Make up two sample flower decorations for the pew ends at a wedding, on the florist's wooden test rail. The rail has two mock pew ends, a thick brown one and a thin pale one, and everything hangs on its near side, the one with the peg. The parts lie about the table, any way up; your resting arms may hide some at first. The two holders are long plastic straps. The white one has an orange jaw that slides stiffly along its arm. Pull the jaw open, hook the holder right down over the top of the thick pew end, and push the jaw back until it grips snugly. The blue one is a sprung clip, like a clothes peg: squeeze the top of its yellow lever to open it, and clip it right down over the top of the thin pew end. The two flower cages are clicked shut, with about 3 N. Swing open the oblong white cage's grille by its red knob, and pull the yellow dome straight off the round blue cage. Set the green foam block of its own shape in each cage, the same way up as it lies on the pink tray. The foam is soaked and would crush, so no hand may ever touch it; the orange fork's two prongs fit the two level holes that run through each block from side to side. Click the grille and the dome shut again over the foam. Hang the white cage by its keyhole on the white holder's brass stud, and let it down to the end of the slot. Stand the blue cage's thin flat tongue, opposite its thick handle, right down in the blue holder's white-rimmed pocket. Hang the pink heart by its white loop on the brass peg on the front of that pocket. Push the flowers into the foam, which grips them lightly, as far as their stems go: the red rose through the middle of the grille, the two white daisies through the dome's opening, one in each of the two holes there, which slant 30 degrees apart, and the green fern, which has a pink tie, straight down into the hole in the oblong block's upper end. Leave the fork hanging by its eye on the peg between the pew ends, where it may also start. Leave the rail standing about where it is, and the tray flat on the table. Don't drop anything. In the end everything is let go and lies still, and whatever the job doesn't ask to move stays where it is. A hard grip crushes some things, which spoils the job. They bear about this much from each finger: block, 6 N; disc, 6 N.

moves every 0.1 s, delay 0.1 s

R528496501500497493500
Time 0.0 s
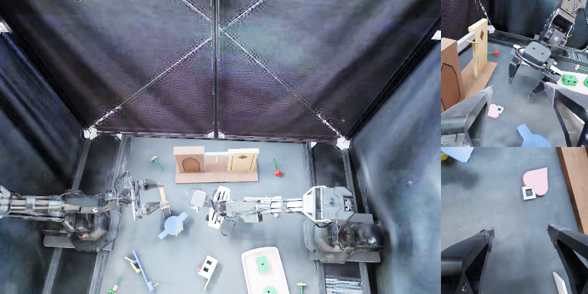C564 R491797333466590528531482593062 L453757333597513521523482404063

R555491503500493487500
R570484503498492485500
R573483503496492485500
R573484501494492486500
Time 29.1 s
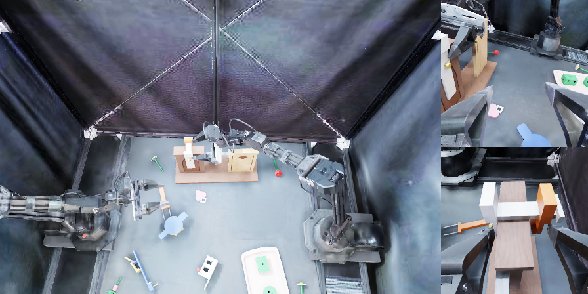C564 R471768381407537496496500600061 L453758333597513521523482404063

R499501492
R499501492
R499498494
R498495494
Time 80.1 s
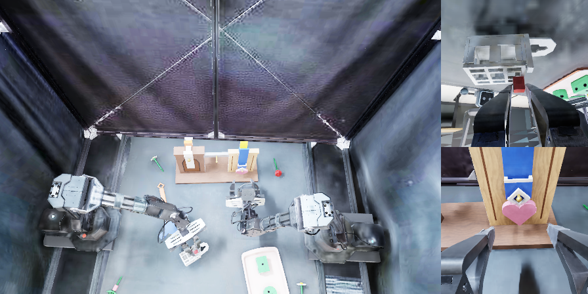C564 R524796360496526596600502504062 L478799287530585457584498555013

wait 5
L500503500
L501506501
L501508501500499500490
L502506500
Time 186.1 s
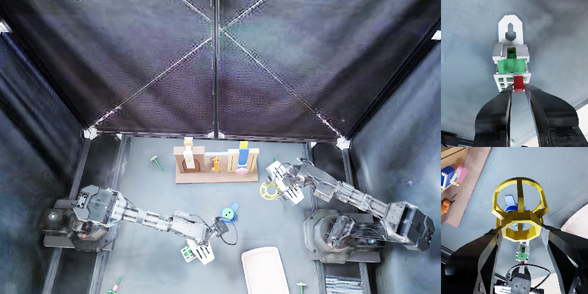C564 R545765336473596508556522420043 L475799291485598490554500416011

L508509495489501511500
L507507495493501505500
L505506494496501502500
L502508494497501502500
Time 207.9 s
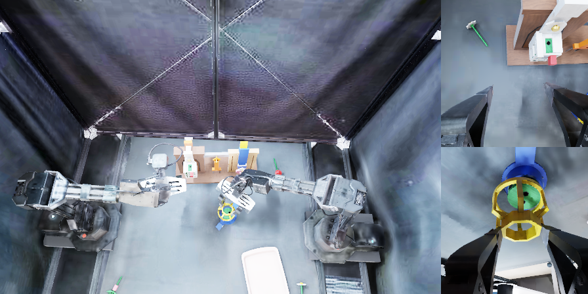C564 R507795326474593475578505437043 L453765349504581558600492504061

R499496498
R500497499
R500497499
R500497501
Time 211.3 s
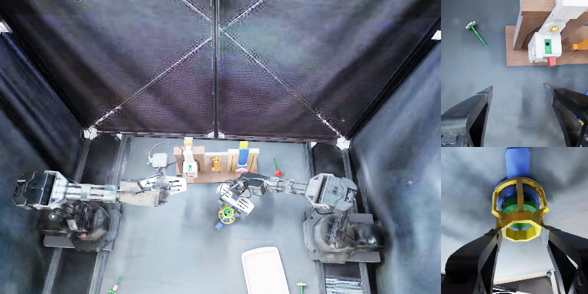C564 R507804325478594474578501437043 L453765349504581558600492504061

R501503499
R501503499
R501504500499500499514
R503505501
R503506501499500498500
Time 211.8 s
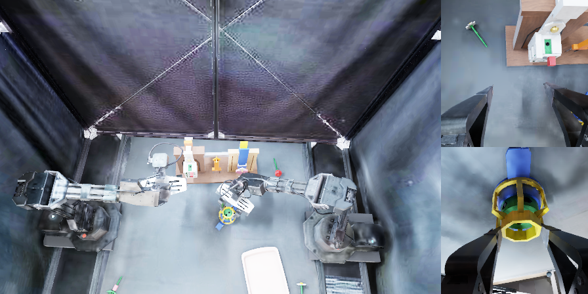C564 R508804325479594473578500437049 L453765349504581558600492504061

R502504503500501498491
R500500502500501499490
R497494503500501501494
R496494503
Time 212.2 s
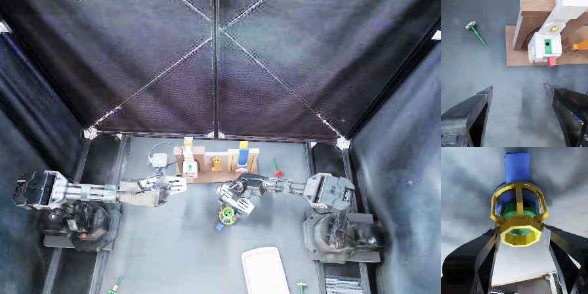C564 R508806325480594473578498438046 L453765349504581558600492504061

R496495503
R496494503
R496494503
R496494504
R497496503
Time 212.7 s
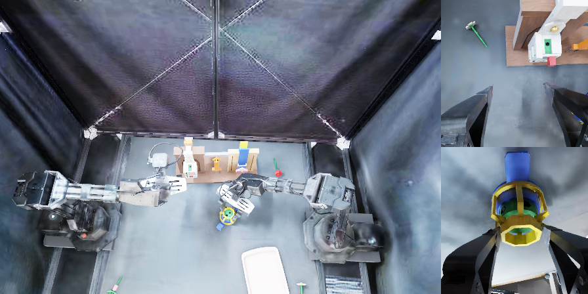C564 R508805325481594473578498438046 L453765349504581558600492504061

R497496502
R499497502
R499497502
R499498502
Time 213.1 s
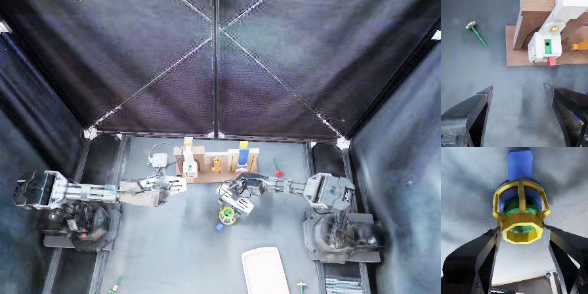C564 R508805325480594473578499438046 L453765349504581558600492504061

R499499501
hold
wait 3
R500500500500500500515
R500500500500500500515
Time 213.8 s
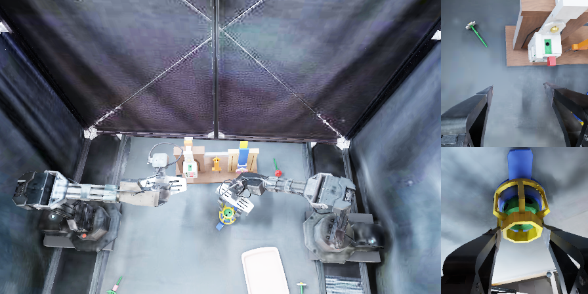C564 R508804325479594473578499437046 L453765349504581558600492504061

R500500500500500500509
hold
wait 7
R502485500501499498500
R504469501502498496500
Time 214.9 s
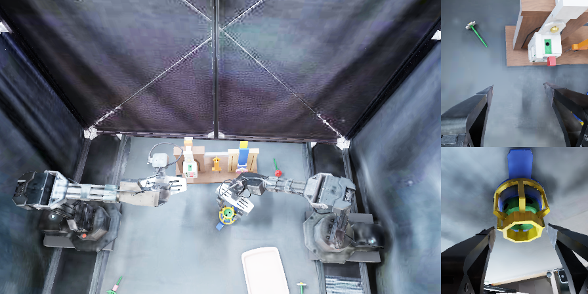C564 R508804325480594473578499437060 L453765349504581558600492504061

R494472487508496490500
R484485473513495485500
R475496456520495483500
R472503451526497483500
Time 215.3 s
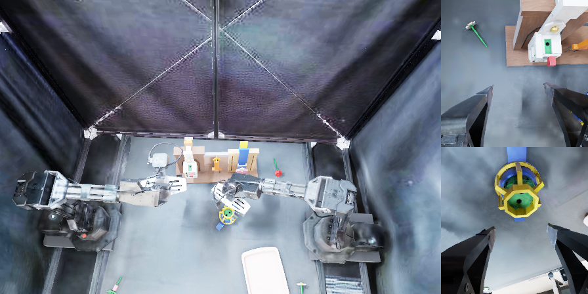C564 R504795322492598483577495436060 L453765349504581558600492504061

R480509468520498490500
R489514485512498497500
R497512502505499499500
R499508505
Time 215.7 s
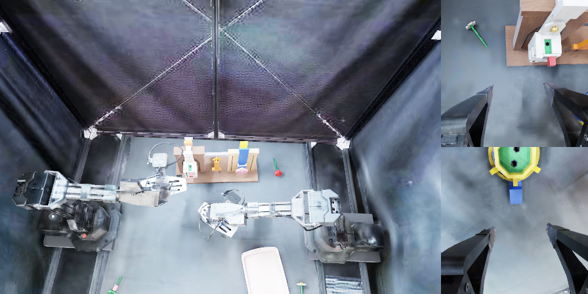C564 R497796311502600502578500437060 L453765349504581558600492504061

R501507502
R501506502
R501506501
R500504501
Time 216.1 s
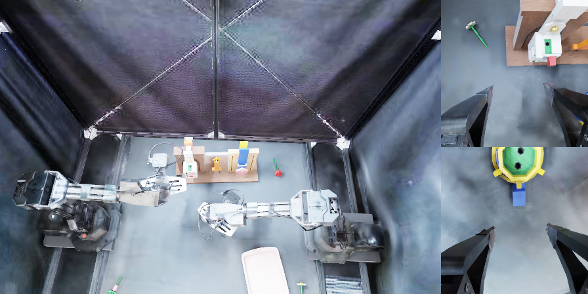C564 R497797312502600503578500437060 L453765349504581558600492504061

R500503500
hold
hold
hold
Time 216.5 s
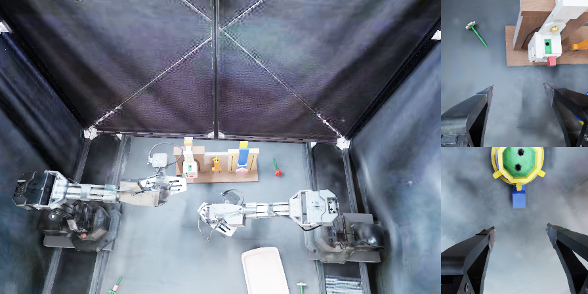C564 R497798312503600504578500437060 L453765349504581558600492504061

hold
R502513504500500500480
R503523506500499501480
R506529508501499500488
R507521507
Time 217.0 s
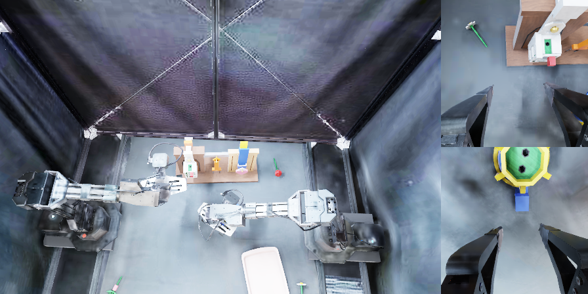C564 R497802313502600504578501438042 L453765349504581558600492504061

R506518503
R506518501
R506518501
R506516501
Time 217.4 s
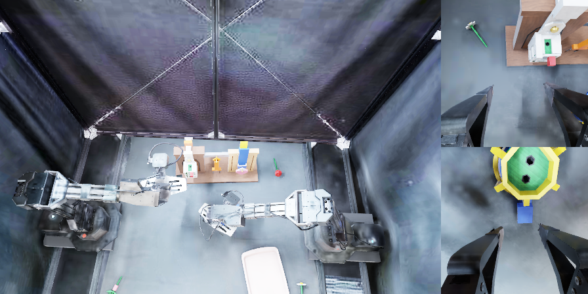C564 R497808314501600505578502438041 L453765349504581558600492504061

R506513500
R506513501
R506512500
R505511500
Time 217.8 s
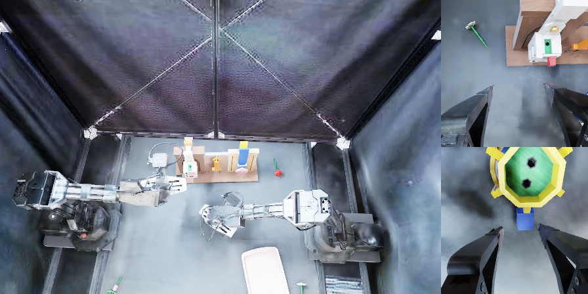C564 R498811314501600505579502438041 L453765349504581558600492504061

R506511501
R506509501
R505506501
R506505501
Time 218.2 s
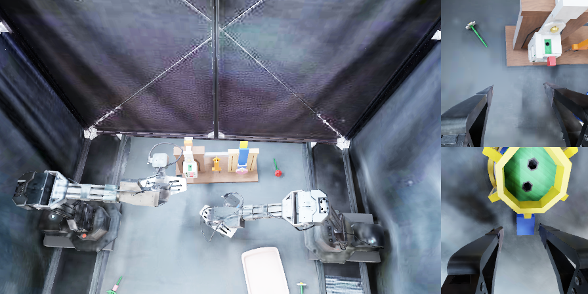C564 R498814314501600505579502438041 L453765349504581558600492504061

R505504501
R505504500
R505503501
R504502500
R502501500
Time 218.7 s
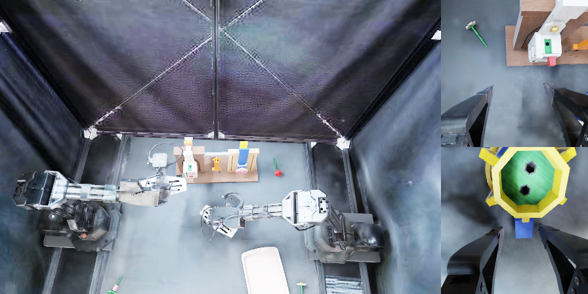C564 R499814314502600505579501438041 L453765349504581558600492504061

hold
hold
hold
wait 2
R500500499500499500460
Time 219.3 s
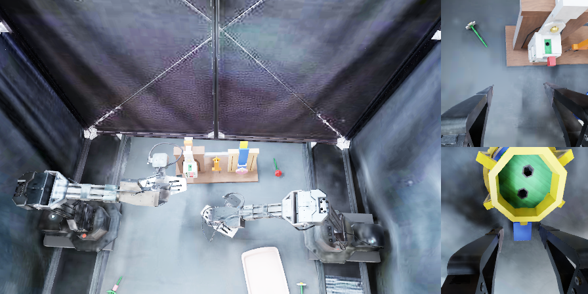C564 R499815314503600505579501438041 L453765349504581558600492504061

R500500500500499500460
R500500500500500500475
R499499500500500500482
R499499500500500500482
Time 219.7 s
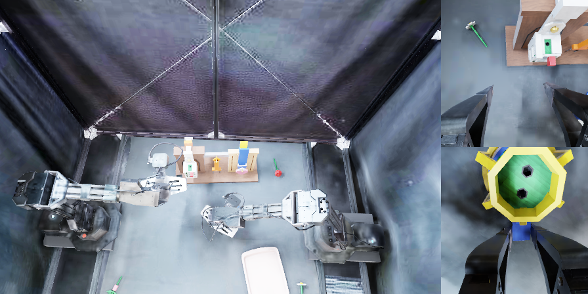C564 R499815314503600505579501438020 L453765349504581558600492504061

R500500500500500500482
R499471504498503505490
R499443508495506509490
R500436515492514519490
R504447520489520525490
R507461525488527531490
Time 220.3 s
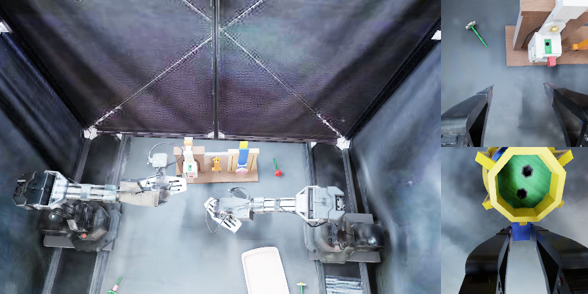C564 R500801317490599499572506430020 L453765349504581558600492504061

R508465529488531535490
R507466531491533537490
R509467531493534536490
R509466530496534534490
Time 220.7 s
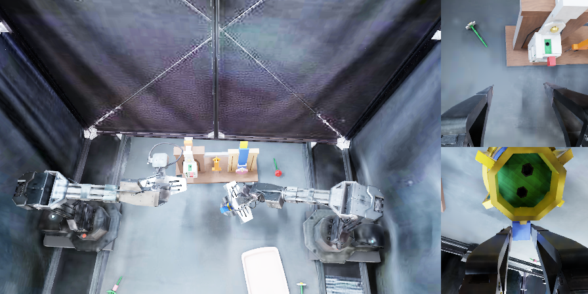C564 R503789327450587499536520409020 L453765349504581558600492504061

R509466531498533533490
R509467531500532531490
R510467531501532530490
R511467531503531527490
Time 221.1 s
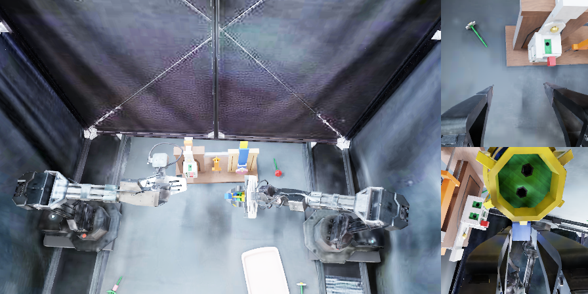C564 R506778337425561524489524404020 L453765349504581558600492504061

R512468530504531525490
R512468532505532523490
R511468532505533521490
R512471532505534518490
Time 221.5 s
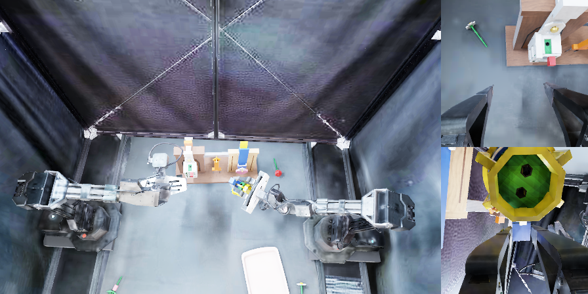C564 R510766348425535556447519418020 L453765349504581558600492504061

R513471532506536517490
R512469532507539516490
R513468531507541516490
R514472530506544516490
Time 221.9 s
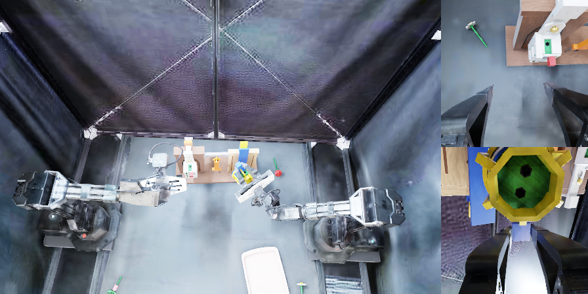C564 R515755361453516587414510451020 L453765349504581558600492504061

R514475530506545515490
R509495521506531510490
R505513513507517505490
R503515507505507502490
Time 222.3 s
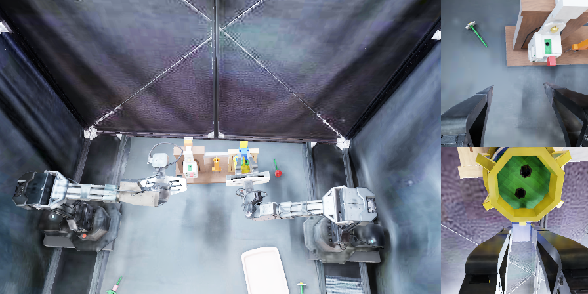C564 R520750370493505600400498493020 L453765349504581558600492504061

R500506503503502500490
R498499501
R498498501
R498498501
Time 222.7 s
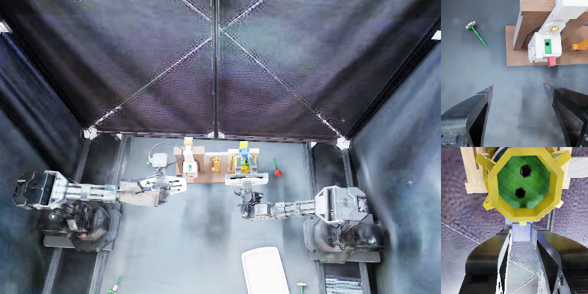C564 R521753371497503600400498497020 L453765349504581558600492504061

R498498501
R499498501
R499498500
hold
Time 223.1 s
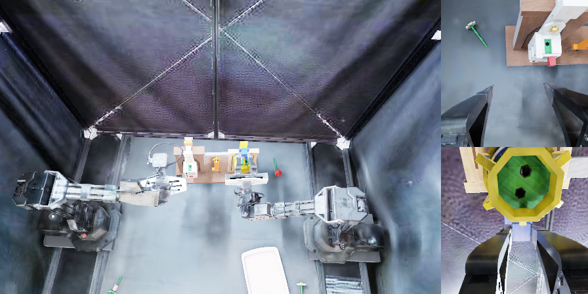C564 R520753371496502600400498497020 L453765349504581558600492504061

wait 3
R501501499
R503503499
R503503499
R502503499
R502503499
R502503499
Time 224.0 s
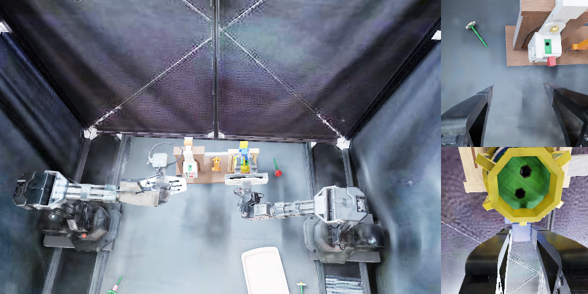C564 R520753371497502600400497497020 L453765349504581558600492504061

R501503499
R502503499
R502503500
hold
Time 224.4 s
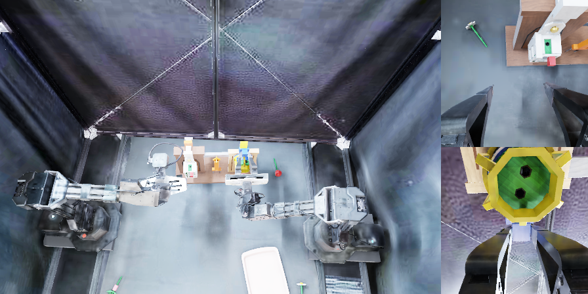C564 R521753371497502600400497497020 L453765349504581558600492504061

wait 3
R499502500
R499506500499500498490
R498508500
R498507500
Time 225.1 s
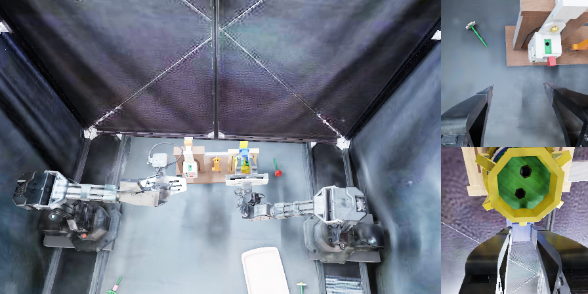C564 R521755371497502600400498497020 L453765349504581558600492504061

R498507500500500498490
R498508500500500497490
R499506500
R500506501500500500490
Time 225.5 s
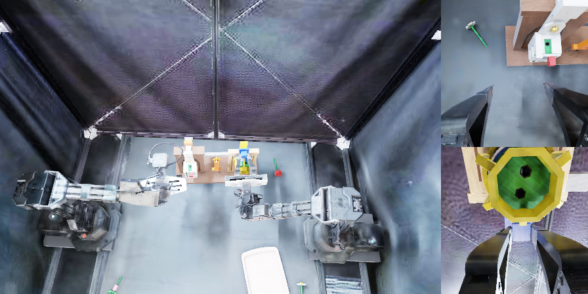C564 R520757371497503600400501497020 L453765349504581558600492504061

R500507501
R500505501
R500507501500500501490
R501508501
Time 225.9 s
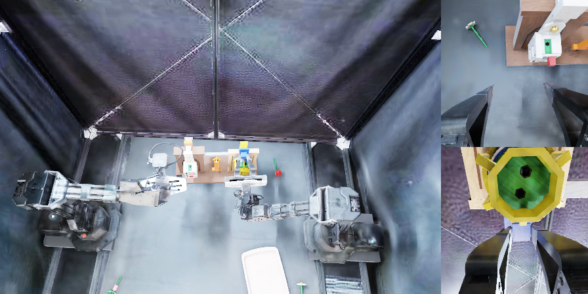C564 R520759371497503600400500497020 L453765349504581558600492504061

R500507500
R500507500
R500508500
R500506500
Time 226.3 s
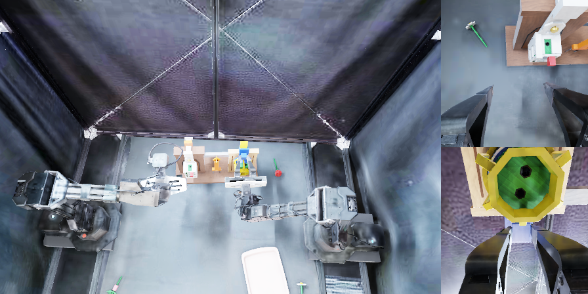C564 R520761371497503600400499497020 L453765349504581558600492504061

R501504500500500501490
R502505500
R501505500
R500500500
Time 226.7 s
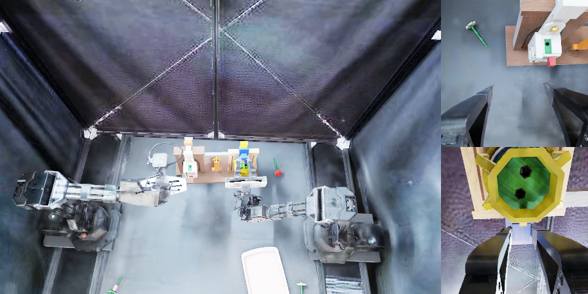C564 R521762371497502600400498497020 L453765349504581558600492504061

R500500500500500500490
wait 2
R500500499500500499517
R500499498500500500517
R501499499500500499514
hold
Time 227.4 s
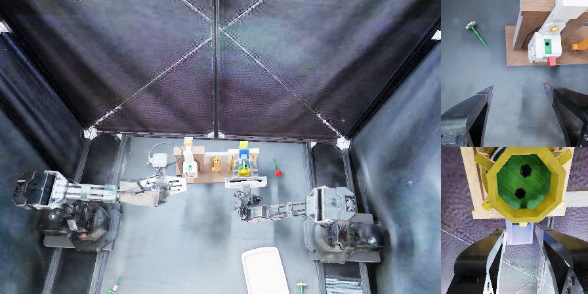C564 R521762371497502600400498497034 L453765349504581558600492504061

hold
hold
hold
hold
hold
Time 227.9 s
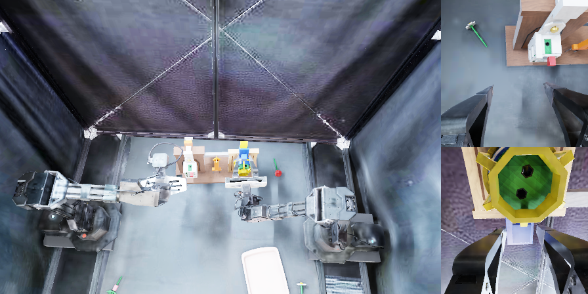C564 R521762371497502600400499497035 L453765349504581558600492504061

hold
hold
R501499484499498500516
R501499470499496500516
R503501462496485497509
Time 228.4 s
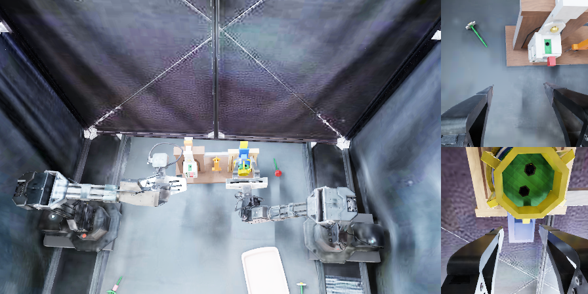C564 R521762369496502600400499496045 L453765349504581558600492504061

R505502464493476494500
R510503470489467492500
R512505473487460492500
R513507473488459492500
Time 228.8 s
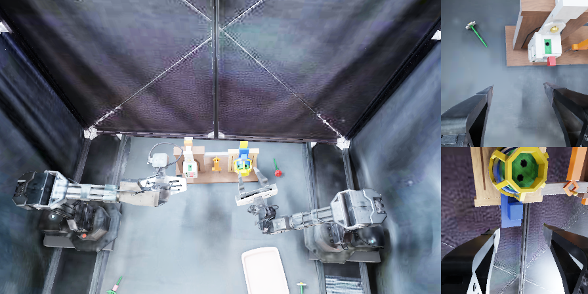C564 R523762356466513593406503465050 L453765349504581558600492504061

R513509472490460492500
R514510473494464491500
R514511472497467490500
R514511472500470488500
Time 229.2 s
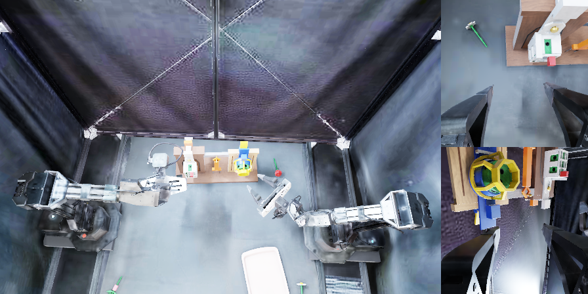C564 R528762345429526565433503425050 L453765349504581558600492504061

R515512472502472486500
R514509472505473484500
R514508473507474483500
R514510472507475481500
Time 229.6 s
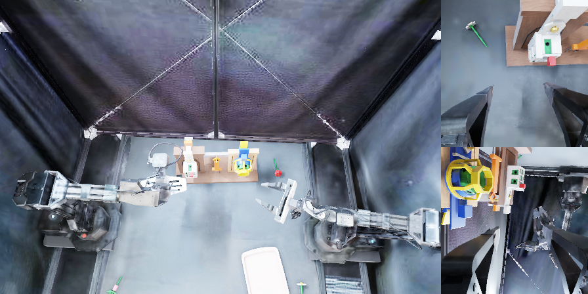C564 R533764335416534542461514409050 L453765349504581558600492504061

R515511472508476480500
R515511472509477479500
R515510472509478480500
R519514465508476481500
